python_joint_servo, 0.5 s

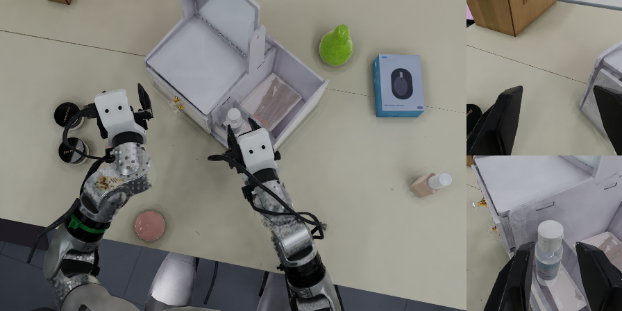R joints -35 -1 25 -11 21 49 -8, 357 62 112, 77 55 -32, 58 -81 0, 34. L joints -21 44 -1 -21 -68 39 63, 355 278 128, 82 46 -35, 49 -87 0, 58. Camera 141 14 853, 21 6 -98, 28 -96 0
right.servo_j([-0.604, -0.017, 0.442, -0.190, 0.362, 0.857, -0.136])
right.gripper.move(0.034)
left.servo_j([-0.364, 0.772, -0.024, -0.363, -1.179, 0.673, 1.097])
left.gripper.move(0.058)

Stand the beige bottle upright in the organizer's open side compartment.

right.servo_j([-0.255, -0.534, 0.184, -0.424, 0.373, 0.492, 0.213])
right.gripper.move(0.035)
left.gripper.move(0.057)
